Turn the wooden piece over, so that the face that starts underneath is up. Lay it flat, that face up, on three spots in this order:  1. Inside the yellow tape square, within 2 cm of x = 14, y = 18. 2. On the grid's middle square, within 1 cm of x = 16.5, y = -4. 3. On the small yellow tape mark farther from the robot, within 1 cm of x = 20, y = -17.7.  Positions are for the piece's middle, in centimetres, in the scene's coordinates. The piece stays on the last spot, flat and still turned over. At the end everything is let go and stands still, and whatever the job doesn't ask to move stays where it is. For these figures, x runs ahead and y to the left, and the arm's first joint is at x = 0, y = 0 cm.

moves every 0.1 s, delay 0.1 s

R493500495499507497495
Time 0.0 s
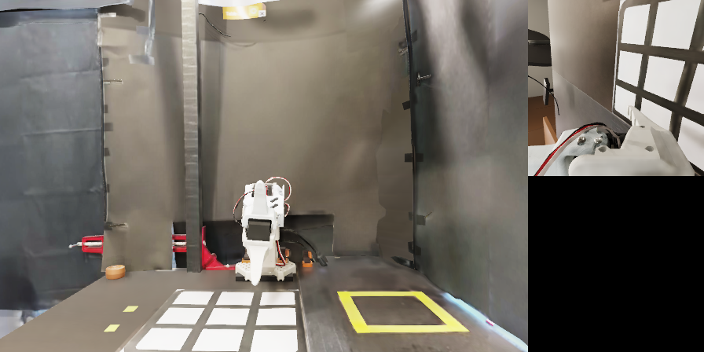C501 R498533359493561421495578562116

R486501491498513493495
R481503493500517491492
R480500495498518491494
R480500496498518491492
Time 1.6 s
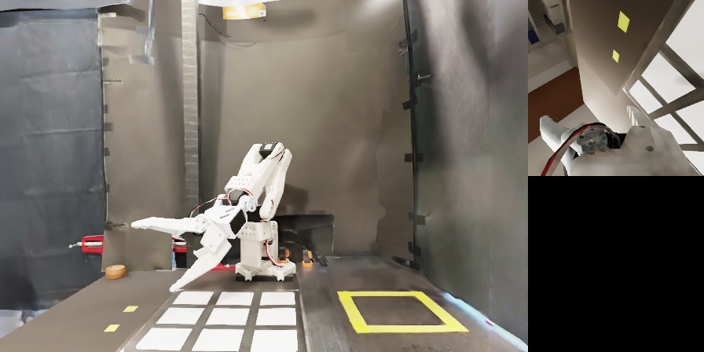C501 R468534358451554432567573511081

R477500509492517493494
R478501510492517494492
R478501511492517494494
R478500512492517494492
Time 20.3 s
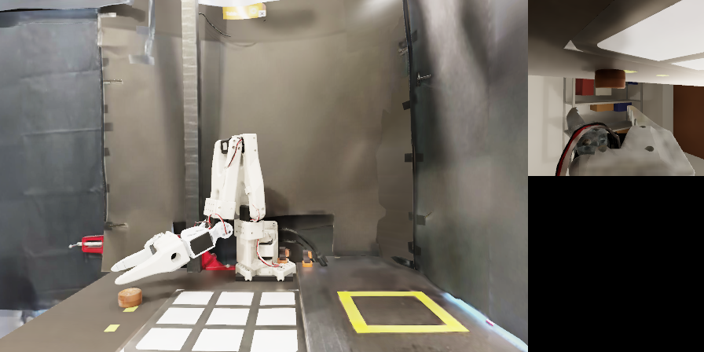C501 R448537372422535449555501416055

hold
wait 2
R501507499499499502500
R502513499498499503500
R503521500500499501500
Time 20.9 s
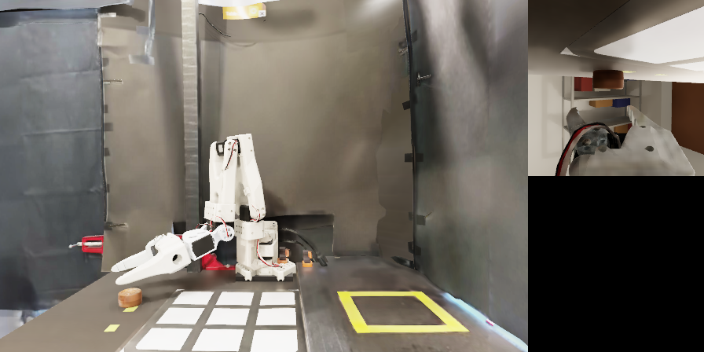C501 R450540372422534448556501417055

R500516499
R500512499
R499508499
R498508499
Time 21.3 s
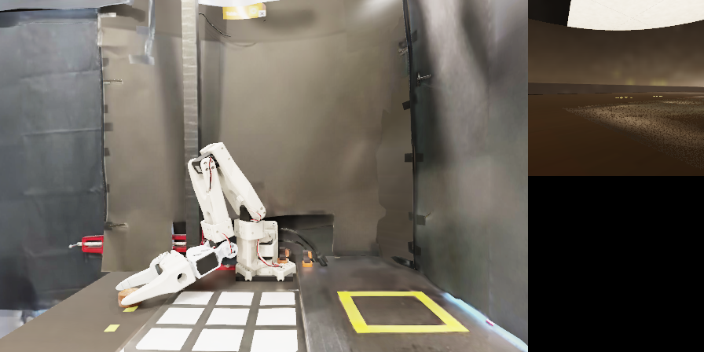C501 R450544372422533447556500417055

R498506499
R497502502499501501483
R495499505499503502483
R494500506499504501487
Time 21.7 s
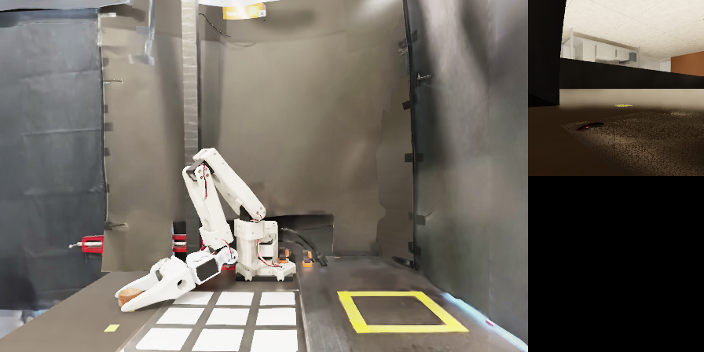C501 R450546372422533447556500417046

R493500506500504501500
R494499505500503501461
R496499503500502501462
R497500502500501501472
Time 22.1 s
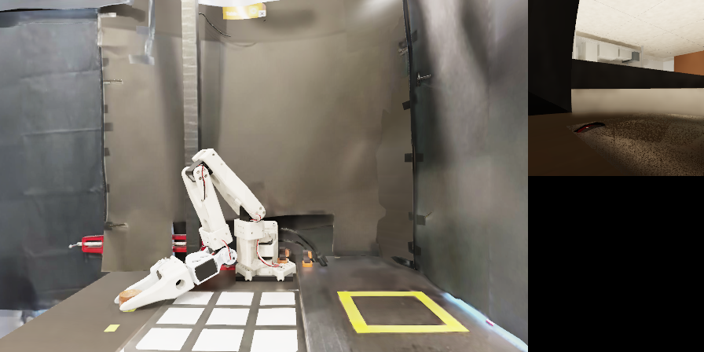C501 R449546373421532449554500416029

R497500502500501501472
R497499502499502501472
R497499502
R497499501
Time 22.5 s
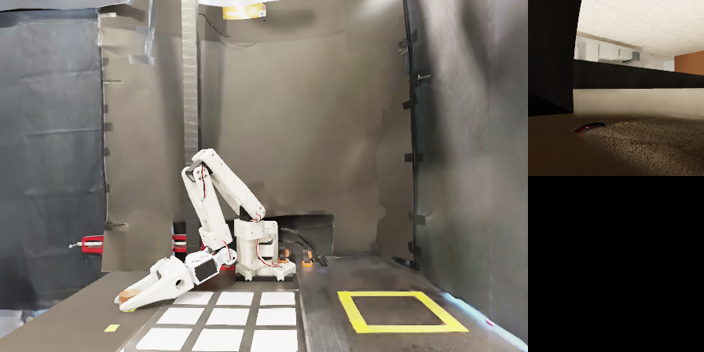C501 R449546373420532449554500416029

hold
hold
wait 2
R504496499506498496490
R508492497512495492490
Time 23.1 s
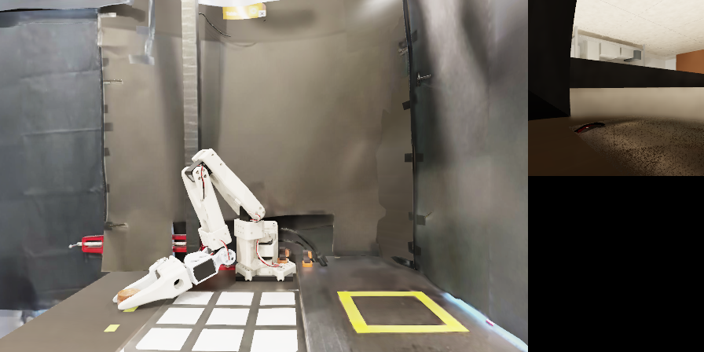C501 R448546373420533450554501416029

R513488494514491494490
R516490493514488497490
R519494491514486498490
R519495492514485499490
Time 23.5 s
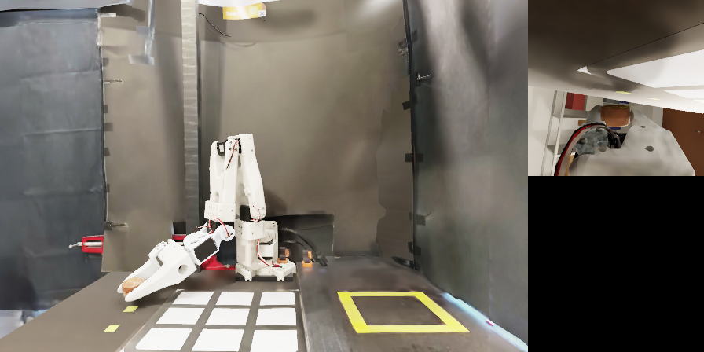C501 R453542371430550450564513424029

R520496492514484500490
R519496492513484501490
R519498493512483501490
R519498494512483502490
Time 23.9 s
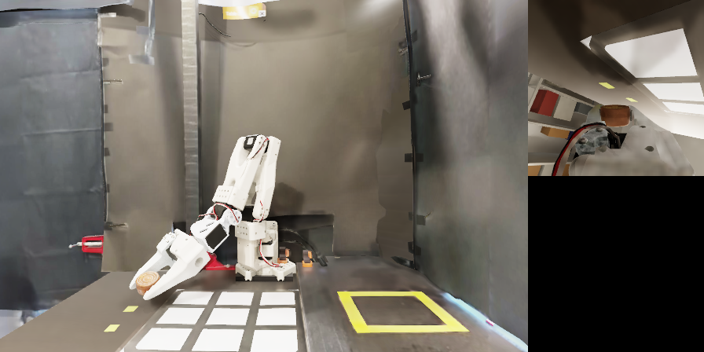C501 R459541369440560447578527443029

R519499494512483502490
R519499494511482503490
R519500494511482503490
R519500495511482503490
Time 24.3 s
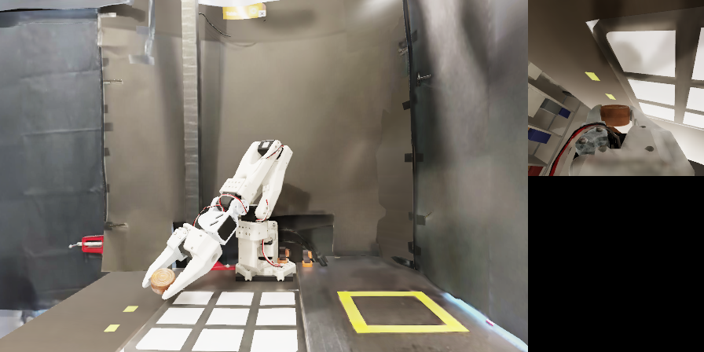C501 R465540367449566445586536464029

R518499495510482504490
R517499495509482505490
R517500496509481505490
R517500496509481505490
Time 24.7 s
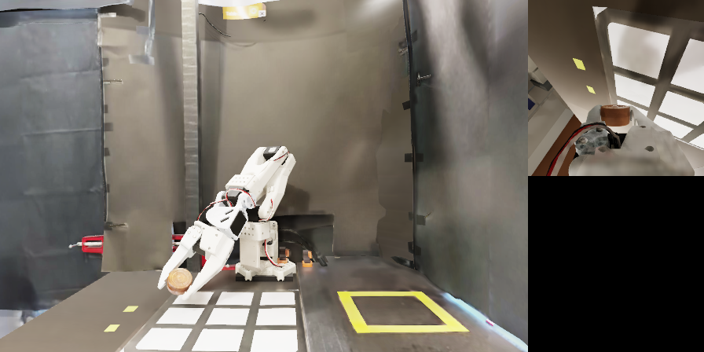C501 R471540365459572445589544491029

R517499496508481505490
R517500496507481505490
R516499496506481506490
R517500497507481506490
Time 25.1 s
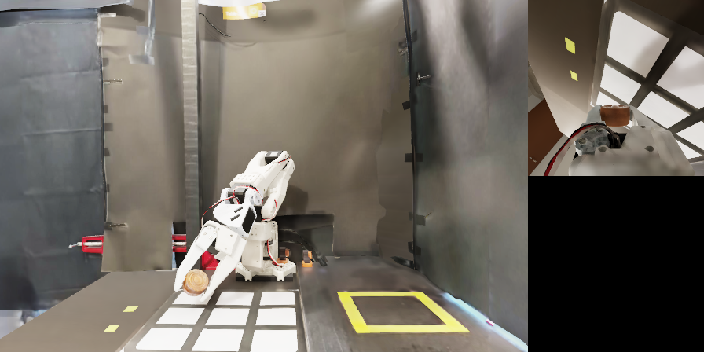C501 R477541364467577445585550519029

R516499497506481506490
R516499497505481506490
R515498496505480507490
R515499496505480507490
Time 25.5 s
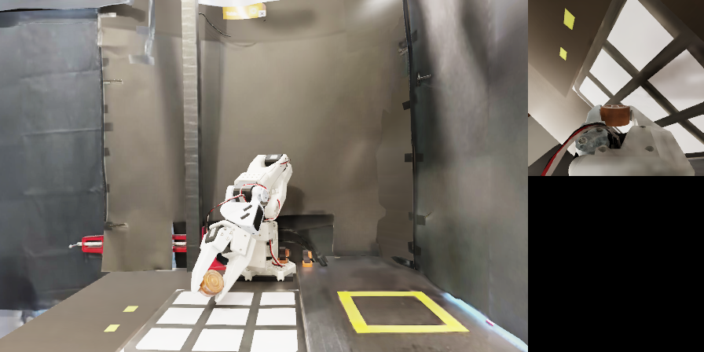C501 R483541363475579445572553544029

R515499497504481507490
R516499498504480507490
R515499498503480507490
R515499498503481507490
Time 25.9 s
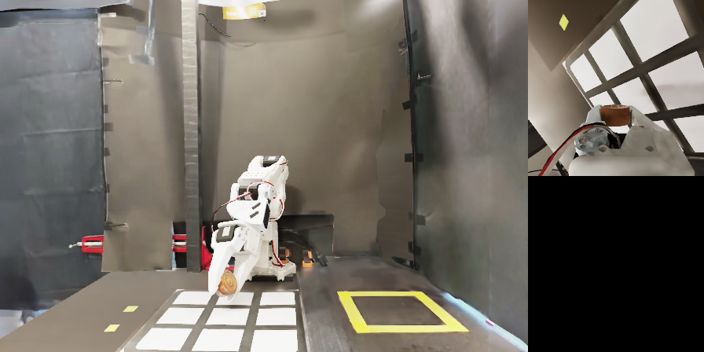C501 R488541362482581444553556564029

R515499498503480507490
R515499498502480507490
R515499498501480507490
R515500499501480507490
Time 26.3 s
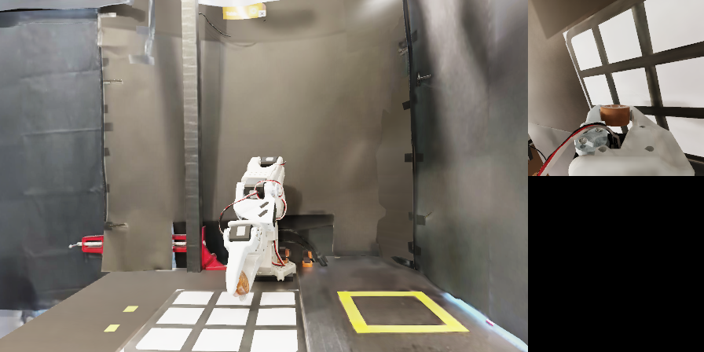C501 R493540361488582443528557577029

R515500499501480507490
R515500500501480508490
R516501500501480508490
R516501500501480507490
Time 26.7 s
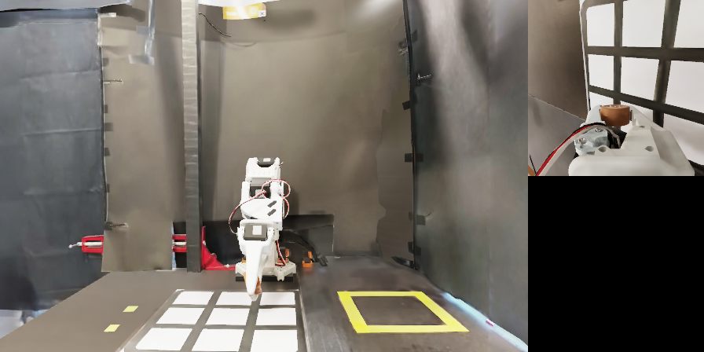C501 R499540361495581442497558581029

R515501500500480508490
R515500500499480508490
R515500500499481507490
R515501500498481507490
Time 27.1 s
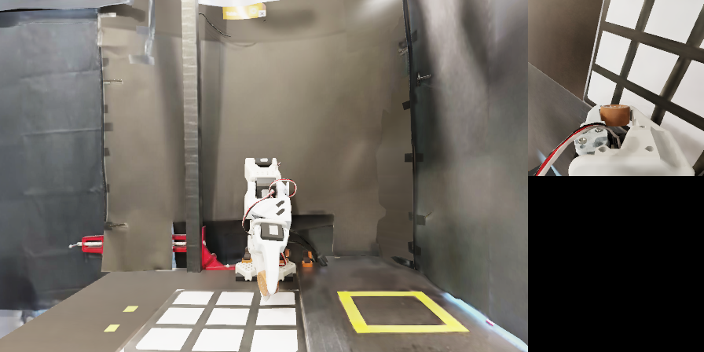C501 R504540360502581441470557577029

R516502500498480508490
R516502500498480508490
R514502501498482507490
R512502502498485506490
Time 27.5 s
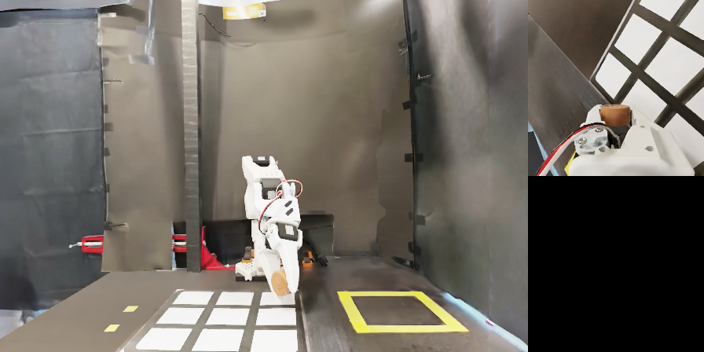C501 R508539359508579439449556565029

R511502502498487505490
R510502502498488504490
R510502501498488504490
R510503502499488505490
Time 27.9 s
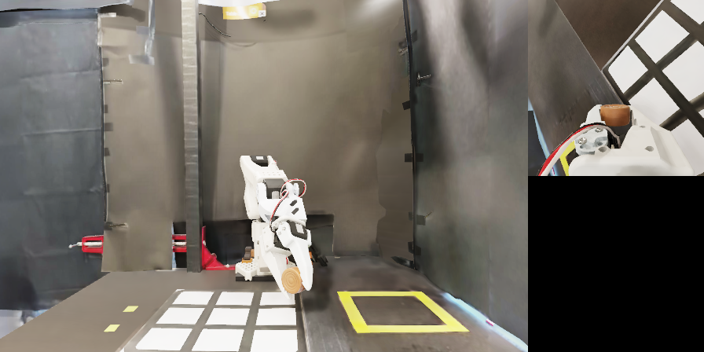C501 R512539359513576436435555553029

R509503503499490504490
R506502502500494502490
R503502502501497501490
R502502503
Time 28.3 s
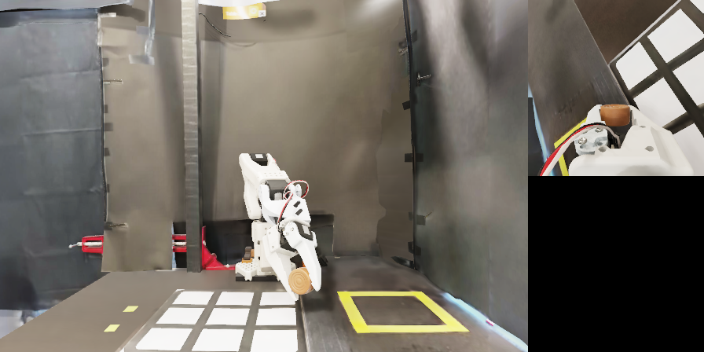C501 R514539359515576436429553546029

R502502502
R502502502
R502502502
R502501502
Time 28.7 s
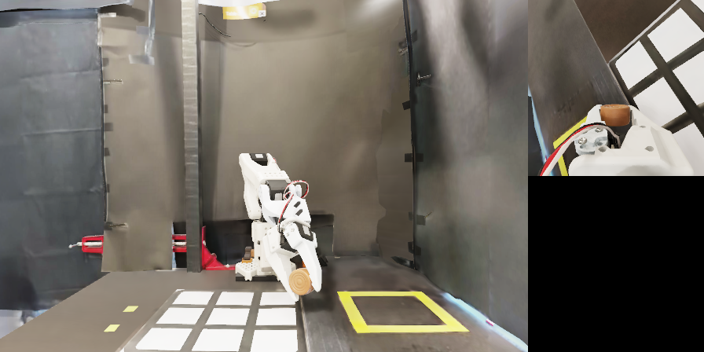C501 R514539359515576437428553546029

hold
hold
hold
hold
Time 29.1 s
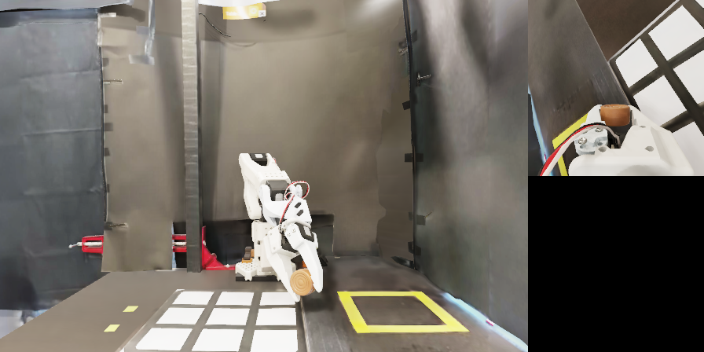C501 R515539359516576437428552545029

hold
R505500500497493503490
R511500500495486506490
R514500500493483506490
R514502500494483507490
R514502501494483507490
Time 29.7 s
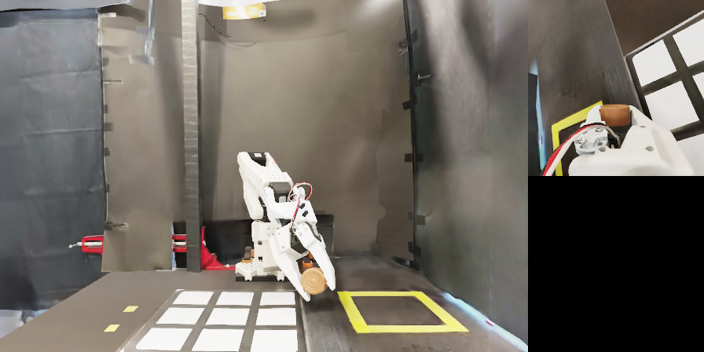C501 R519539359523573435417549526029

R514502501493483506490
R515501501492484506490
R515503502493484506490
R515503502492484506490
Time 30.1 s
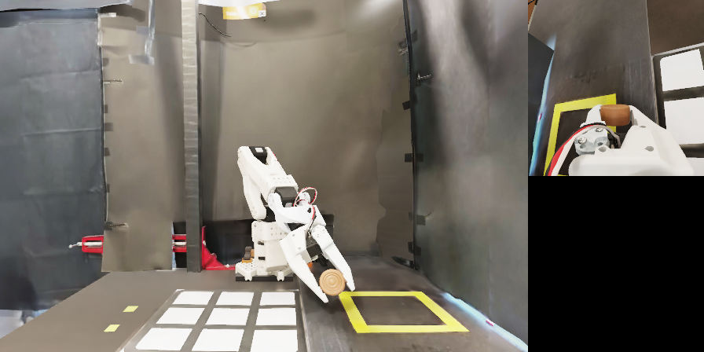C501 R525539359532568434409542500029

R515503503492484506490
R516503503491484505490
R516503503490484505490
R516504504490485505490
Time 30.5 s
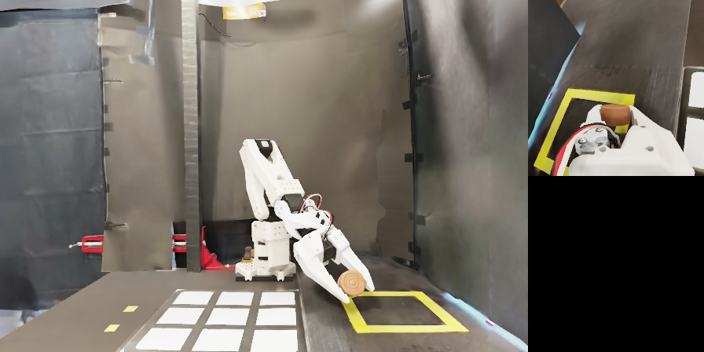C501 R532540359542561433409532473029

R516503503489485504490
R517503503489486504490
R517504503488486503490
R518503503486486501490
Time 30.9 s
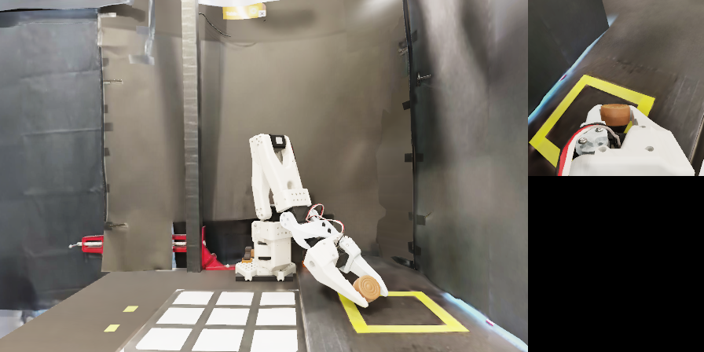C501 R538542362552555435416520450029

R517504503487488501490
R511503501493493500490
R509503500493494499490
R511502500490494498490
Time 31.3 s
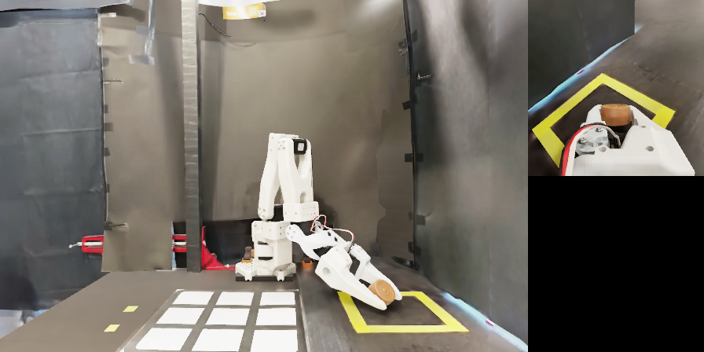C501 R543544363561546435424510436029

R510504502492494499490
R508502501493495499490
R507503500493497497490
R506505499493497496490
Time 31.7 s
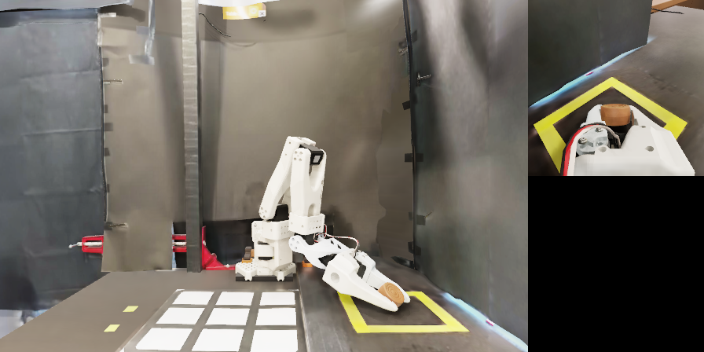C501 R547545363567536435430503429029

R506506500493498496490
R504505500496498497490
R501504501
R500503501
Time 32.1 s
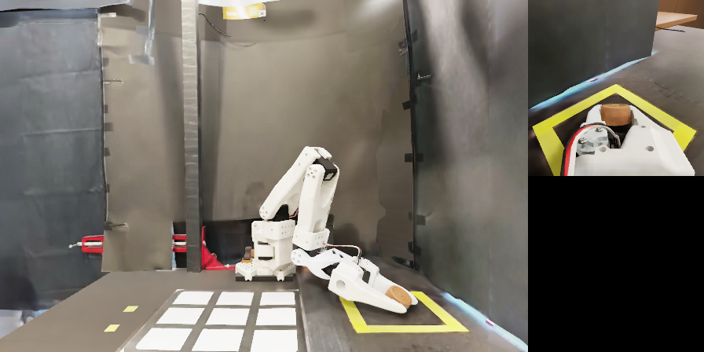C501 R548545363570527434431501427029

R500503501
R500503501
R500503501
R500502500
R500502500
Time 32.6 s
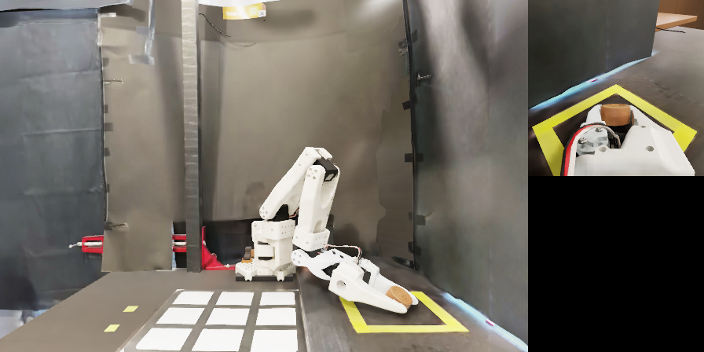C501 R549545363570527434431501427029

R500502501
hold
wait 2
R499501499500500500516
R499501499500501501516
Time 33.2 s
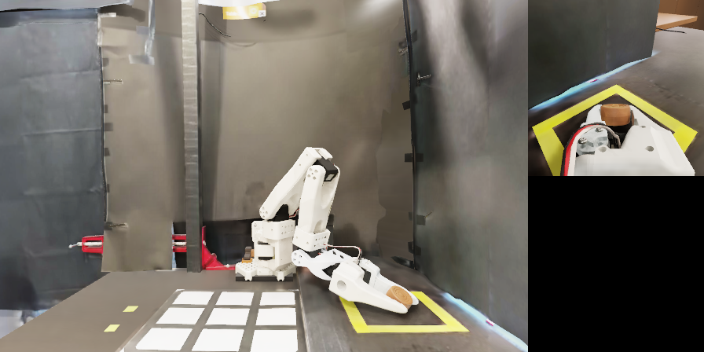C501 R549545363570527434431501427029

R497501497500502500526
R497495493499503498516
R496489494502503502509
R497482497505502506500
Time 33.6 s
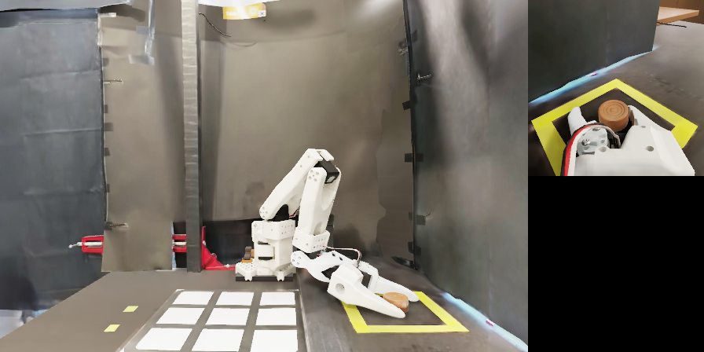C501 R548547363569532435432500427054

R497480497507502507500
R497481496508502508500
R497484497509502509500
R497484497509503509500
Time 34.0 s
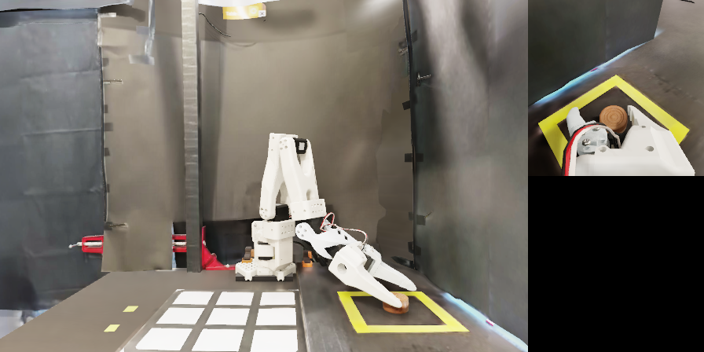C501 R547544364562553442431500427055

R498485496508503508500
R500485494507503507500
R499487494508503507500
R498487494508503508500
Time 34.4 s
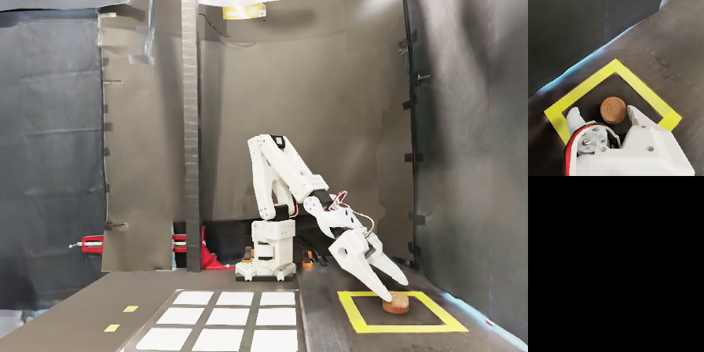C501 R545542366547576455431499427055

R498488495508503508500
R499488495508503508500
R498491496509503509500
R497492496509503509500
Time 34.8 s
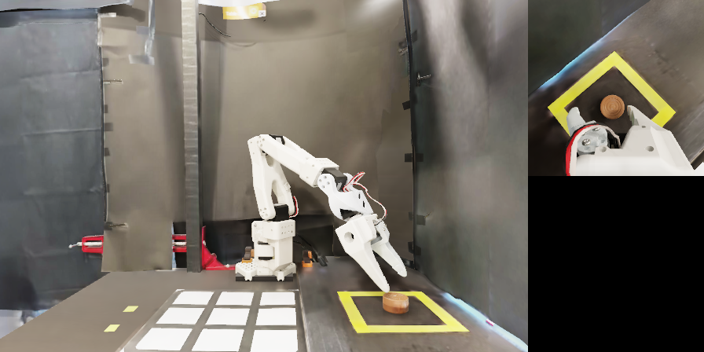C501 R544540366533589468431499428055

R498493495505503504500
R500494493500503499500
R500495494498503498500
R500495495498502497500
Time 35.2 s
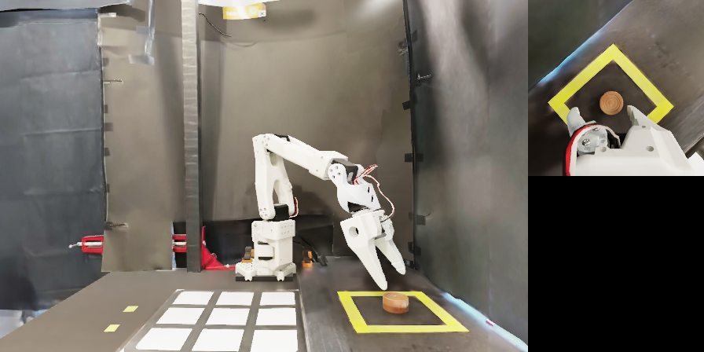C501 R543539366527592473430499428055

R500495495498502497500
R500495495498502497500
R500496496498502498500
R501497497
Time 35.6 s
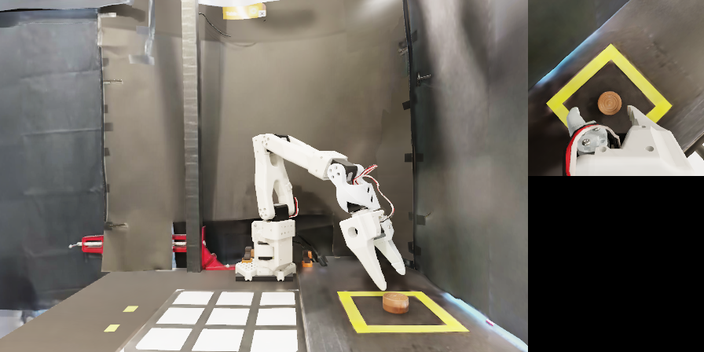C501 R543539366527592473430499429055

R501498498
R501499499
hold
hold
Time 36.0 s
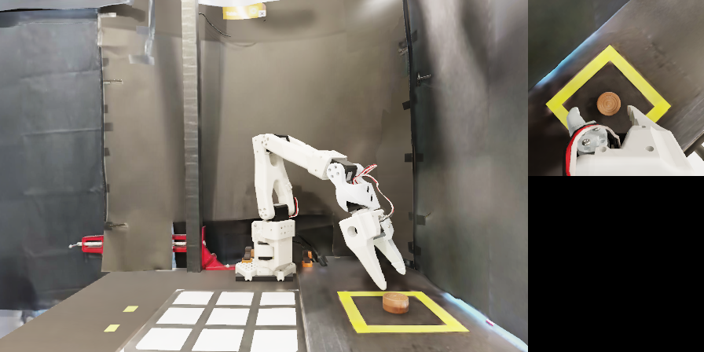C501 R543539366527592472429499429055

hold
R502506500500499500500
R504513501
R502518503501498501500
R500518504
R498515505502499502500
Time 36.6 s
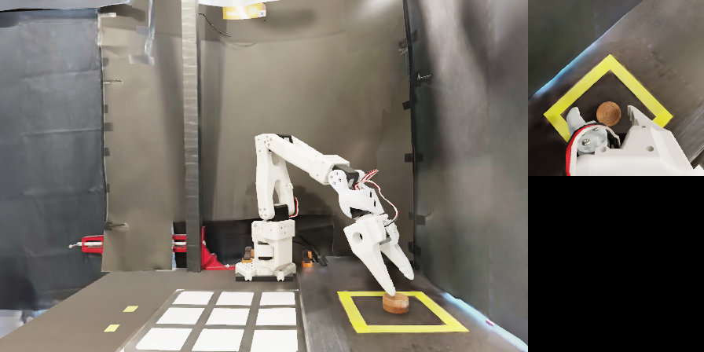C501 R545542364531590469429500429055

R498513504
R499512503
R498511504502499502500
R500507506502498502483
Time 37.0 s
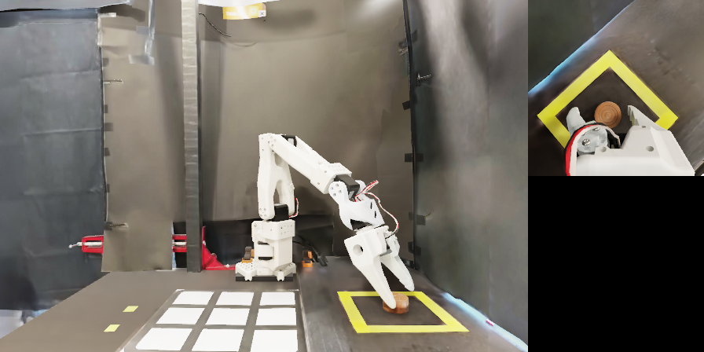C501 R545545363531590468429500429055

R502505509502496502483
R504504510502495502488
R503504508502496502500
R501504506502498502461
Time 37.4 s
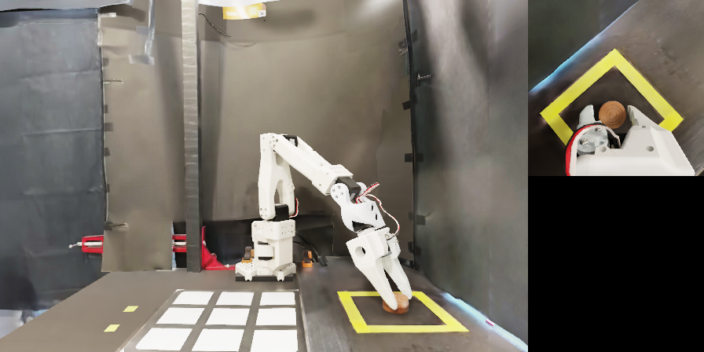C501 R546545365532590470431500427039

R500504505502499502461
R499504505502498502470
R499503504501498502470
R500504504501499501470
R500503503
R499502503
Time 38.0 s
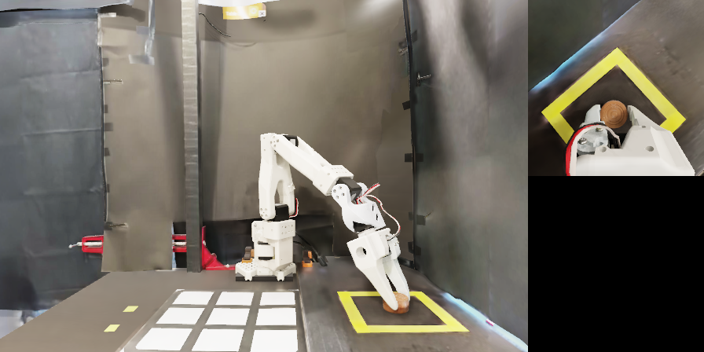C501 R547545365532590470432500427031

R499502502
R499502502
R499502501
R499501501
R494495500501502501490
R489489499501504501490
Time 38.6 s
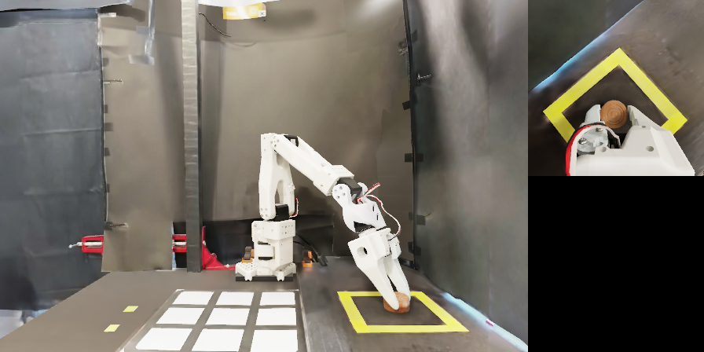C501 R546545366532590470432500426031

R478487496500509500490
R472486492498513498490
R466487491498517498490
R465488492498519498490
